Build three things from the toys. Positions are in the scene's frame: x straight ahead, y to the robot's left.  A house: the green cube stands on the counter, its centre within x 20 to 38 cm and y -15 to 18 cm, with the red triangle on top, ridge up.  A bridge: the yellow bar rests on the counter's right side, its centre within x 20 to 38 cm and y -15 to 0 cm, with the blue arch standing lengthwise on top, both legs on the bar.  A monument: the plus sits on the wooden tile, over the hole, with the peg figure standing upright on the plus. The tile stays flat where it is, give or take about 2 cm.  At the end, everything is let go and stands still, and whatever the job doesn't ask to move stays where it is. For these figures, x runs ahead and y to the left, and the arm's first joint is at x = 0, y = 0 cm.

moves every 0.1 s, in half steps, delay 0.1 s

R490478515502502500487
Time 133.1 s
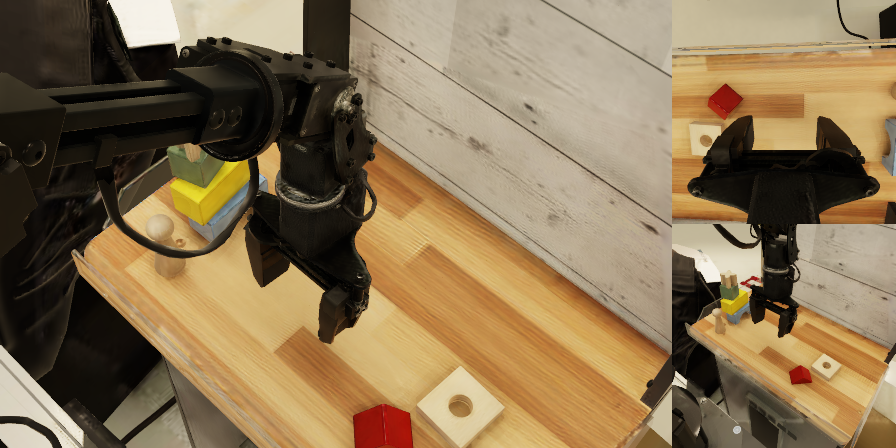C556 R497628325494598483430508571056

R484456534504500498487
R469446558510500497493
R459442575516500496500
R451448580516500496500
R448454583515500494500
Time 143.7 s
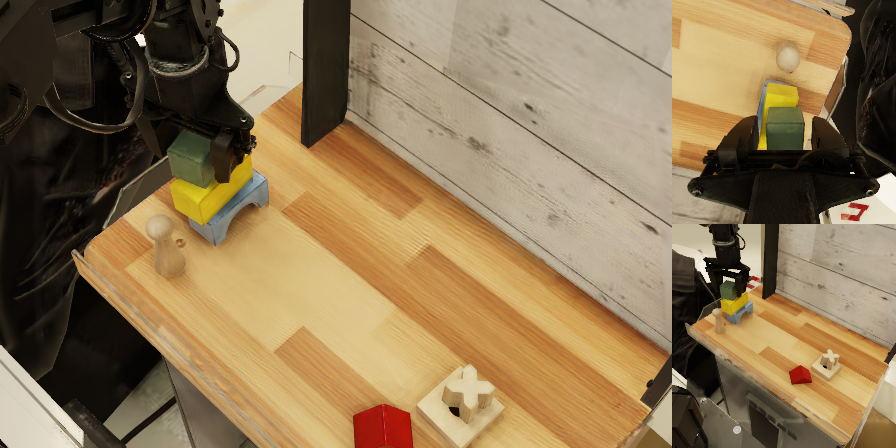C556 R477630355500600501410500544034

R502500500498498498466
R502500500498498498472
R502500500500500498472
R502502498500498498472
R502500500
hold
R511476489
R522454479498496498490
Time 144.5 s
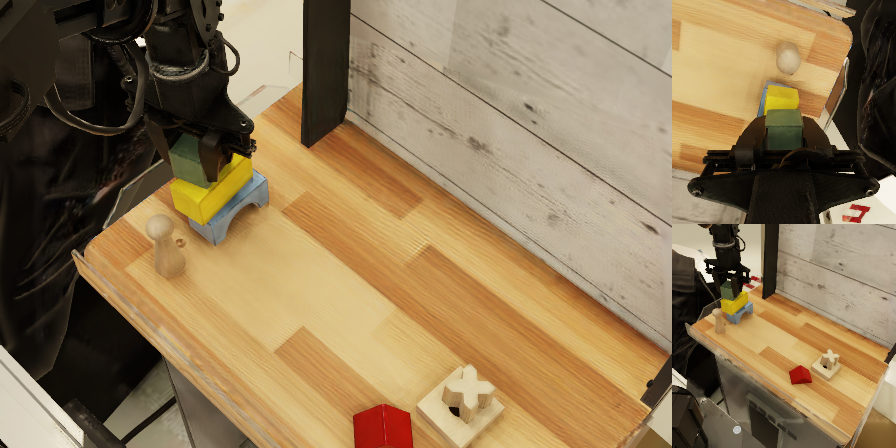C556 R477629355500600500410500544029

R543470457502498498490
R563492438508502497490
R571514423506506499490
R569520419504504502490
R565528422
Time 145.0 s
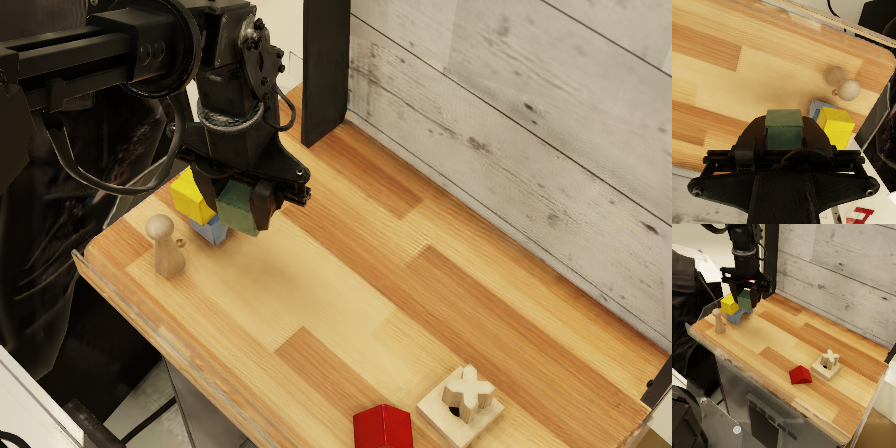C556 R489628341501600501409500541029

R559534424502506500490
R541544439500506502490
R526552451497508504490
R509544471
R498538484
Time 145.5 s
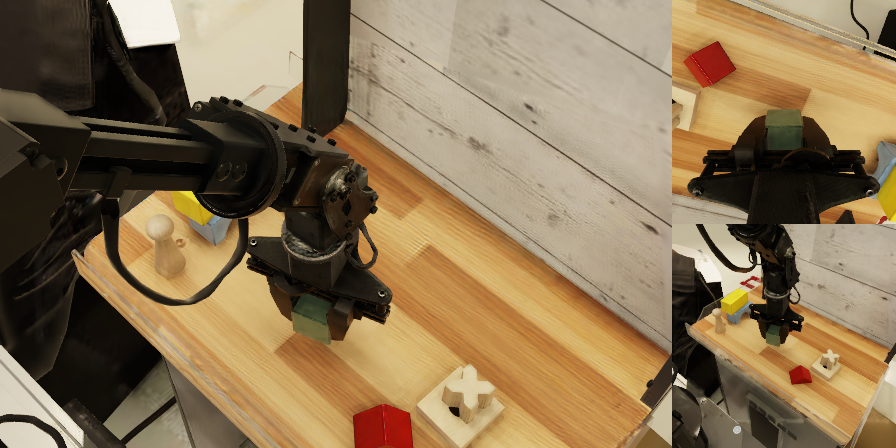C556 R500640326500600501410500543029

R497518494
R498506496
hold
hold
R502508496
R501514494
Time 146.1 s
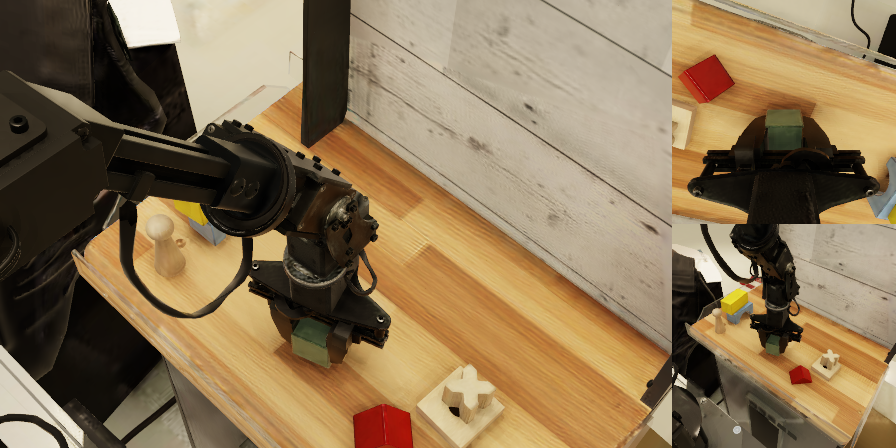C556 R500642326500600501410500543029

R499514494
R500510496
R500504498498502502518
R498502498498502502518
R500500500500500500515
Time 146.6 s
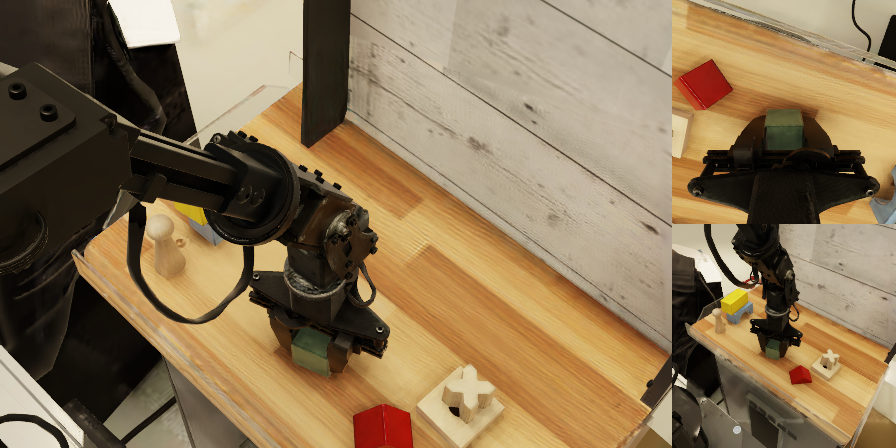C556 R499644325500600500410500543044

hold
hold
hold
R508464503502502498500
R515428506503502496500
R531434490505534493500
